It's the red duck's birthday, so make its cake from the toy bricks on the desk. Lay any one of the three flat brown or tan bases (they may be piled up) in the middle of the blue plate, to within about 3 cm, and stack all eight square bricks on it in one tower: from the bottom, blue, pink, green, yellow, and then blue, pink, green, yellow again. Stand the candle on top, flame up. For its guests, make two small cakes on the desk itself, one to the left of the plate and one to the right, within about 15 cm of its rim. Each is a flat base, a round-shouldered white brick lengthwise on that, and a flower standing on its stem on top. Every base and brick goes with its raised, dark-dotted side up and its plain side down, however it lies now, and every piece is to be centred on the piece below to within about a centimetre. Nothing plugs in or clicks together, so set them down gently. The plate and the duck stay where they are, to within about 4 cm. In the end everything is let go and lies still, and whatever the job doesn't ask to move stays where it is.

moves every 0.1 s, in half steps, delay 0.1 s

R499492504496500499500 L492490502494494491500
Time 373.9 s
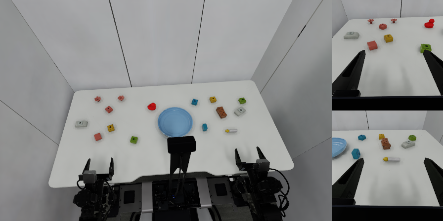C556 R588689330492500600600501508098 L424691316493505600600502506097

R496484509489498498500 L485480506486490483500
R495476515485498497494 L478472511478484478500
R494472520481498496494 L479472515476484477500
R493472530479496497489 L476472520476482477491
R492472537477498497492 L477472524476480477491
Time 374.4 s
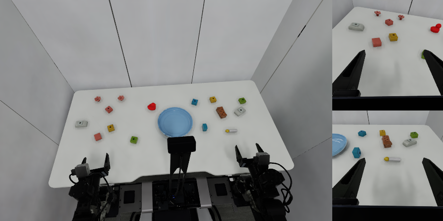C556 R587685333491511599600499509091 L419686318483519597597487519095

R488476544474494496490 L478474528474480477490
R498476550476500495493 L470476530475476479494
R491482556474496496491 L471480536476476479493
R490488560475496498494 L468482538476474479495
R485494565475496498491 L473486543475476481494
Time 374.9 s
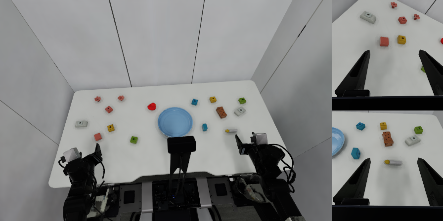C556 R585680343489530595599498512076 L413680323472538588588473540082

R488498569474496496494 L470488546477472483500
R484506570474494496492 L473494552478474485493
R488512571477496497494 L474496554476474485495
R488520571477496497492 L473502558476474485493
R488522571477496497494 L469506561478472487495
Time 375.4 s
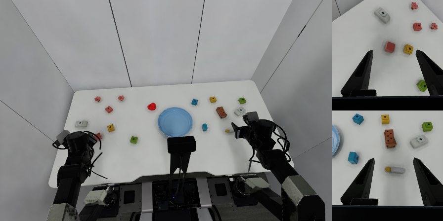C556 R582681361487551585599497517062 L405676335459559569568469567071

R487528567479496497500 L467514561477468491494
R489532564479498497500 L466518564478468493500
R488536562479498499500 L467526568478470493493
R488538561481496498500 L464532566478468495494
R490524537489496498500 L479526542485480497500
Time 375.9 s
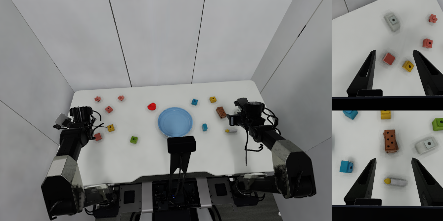C556 R580688376486565574598498519058 L397678349447571546543475587061

R493524530490498500500 L479530540485482499500
R492524535490498500500 L472532546485474499500
R493524530491498498500 L477530542487480499500
R493524524492498500500 L477542540486480501500
R493520524492498500500 L471542542486474503500
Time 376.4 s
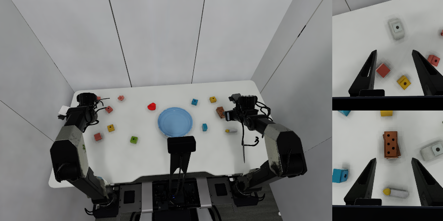C556 R578695384486572568598499521058 L391685359441576528525484596060

R495518522494500499500 L477540540486480503500
R494518520494500499500 L476552539484480504500
R494514518 L474554537487478505500
R494514516496498499500 L476552537489480505500
R495512512 L480550529489484505500
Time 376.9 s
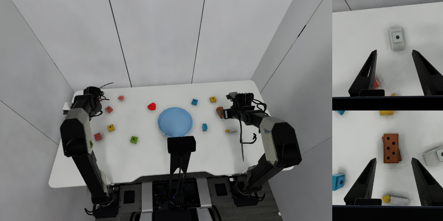C556 R578699388486575564598500522058 L386693367435575511507491599060

R495506512498500500500 L485540522491488504500
R496506507 L487532515493490504500
R496502507 L488526511493492504500
R495502505498498500500 L492520508495494503500
R497502503 L494518508497496503500
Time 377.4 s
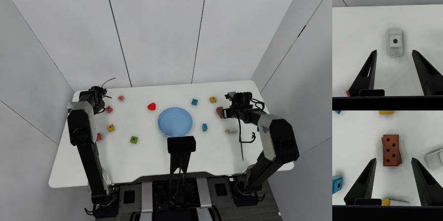C556 R578701389486577562597500523058 L382702372431573499496498600060

R497500503 L493514506497496503500
L493512506497496503500
L493514506497496503500
L495512503498496500500
L496508501
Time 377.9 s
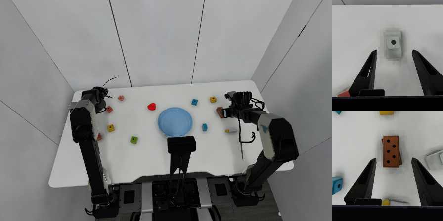C556 R577701390485577562597500523058 L381705374430571496493499600060

hold
hold
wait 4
R496510507 L492508500500498502500
R491518513500502500500 L484518500
R492530516 L477528497
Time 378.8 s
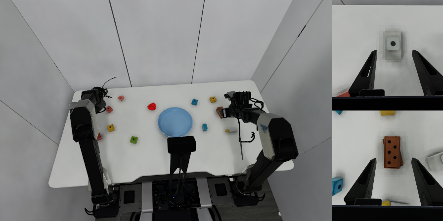C556 R577702390485577562597500523058 L380706374430571495491499600060

R494534518 L476534495
R497534515 L478532495
R497530513 L483530496
R498522511 L487524497
R500518508 L489520498
